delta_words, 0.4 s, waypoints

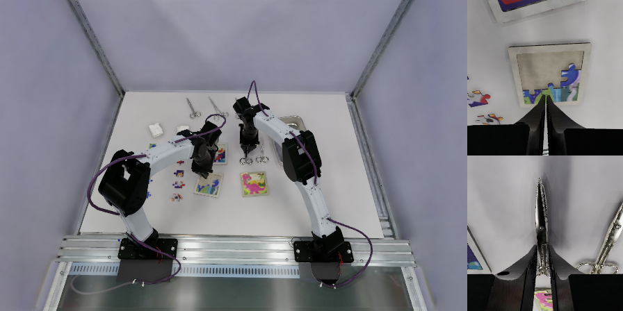R 52 926 589, -8 98 19, 100 8 -2, 11. L -111 886 448, 10 97 21, 97 -5 -23, 0. Camera 942, 0 86 52, 100 0 0

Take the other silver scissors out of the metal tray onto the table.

R right 1 up 2 near 1 tipaway 0 close 11 L right 0
